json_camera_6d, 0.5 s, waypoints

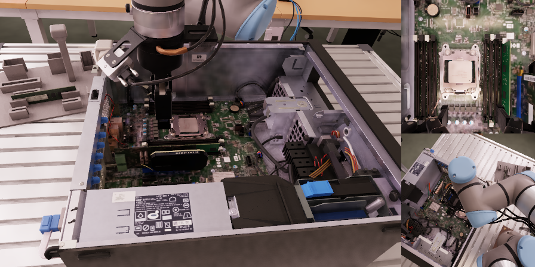R -74 -42 576, -6 69 72, 13 72 -68, 68. Camera 474, 7 -69 -72
{"arm": {"position": [-0.074, -0.042, 0.576], "rotation": [0.990, -0.046, 0.133, 0.125, 0.720, -0.683], "gripper": 0.068}}

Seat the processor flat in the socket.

{"arm": {"position": [-0.104, -0.041, 0.572], "rotation": [0.990, -0.045, 0.133, 0.125, 0.719, -0.684], "gripper": 0.068}}
